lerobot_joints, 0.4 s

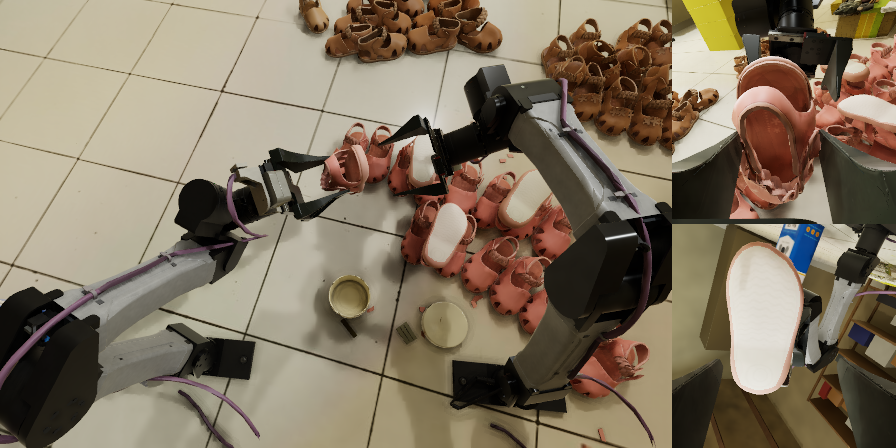R joints 14 119 106 -72 -64 71, 343 -51 232, -19 88 -44, -86 -36 -36, 86. L joints -24 81 33 64 44 6, 309 46 257, 35 -91 20, -87 -40 -30, 56. Camera 58 3 722, 34 7 -94, 9 -100 -4
{"right_j1.pos": 14.2, "right_j2.pos": 118.8, "right_j3.pos": 105.6, "right_j4.pos": -72.5, "right_j5.pos": -63.9, "right_j6.pos": 71.5, "right_grip.pos": 99, "left_j1.pos": -24.1, "left_j2.pos": 81.2, "left_j3.pos": 33.2, "left_j4.pos": 64.3, "left_j5.pos": 43.6, "left_j6.pos": 6.5, "left_grip.pos": 64}

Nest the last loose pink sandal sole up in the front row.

{"right_j1.pos": 14.8, "right_j2.pos": 117.8, "right_j3.pos": 105.6, "right_j4.pos": -72.9, "right_j5.pos": -67.7, "right_j6.pos": 73.1, "right_grip.pos": 100, "left_j1.pos": -24.8, "left_j2.pos": 80.5, "left_j3.pos": 31.8, "left_j4.pos": 65.3, "left_j5.pos": 45.8, "left_j6.pos": 8.0, "left_grip.pos": 19}
